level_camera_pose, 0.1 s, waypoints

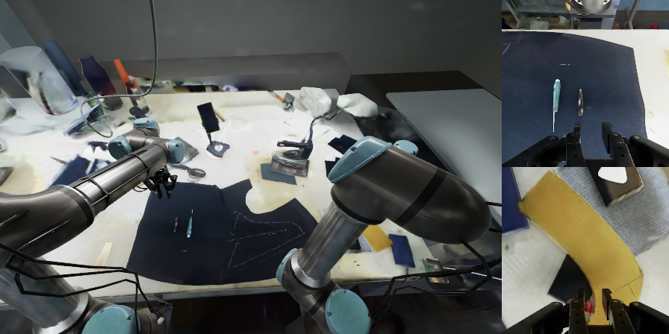R 523 839 522, 0 100 0, -90 0 44, 27. L -374 763 494, 2 93 -37, -100 0 -6, 32. Camera 907, -1 76 65, 100 1 0
R631710381500600500410500544027 L406691373502593463400500494032

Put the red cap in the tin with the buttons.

R636714389500600500412500548028 L406691373502592461400500494032
